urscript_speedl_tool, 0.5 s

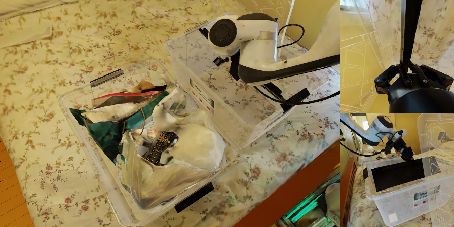R 227 647 726, 28 73 62, -66 61 -43, 26. Camera 908, 0 82 57, 100 1 0

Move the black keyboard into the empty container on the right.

speedl(in_tool([0.050, 0.052, 0.111, 0.08, -0.02, -0.03]), a=5)
rq_move(254)
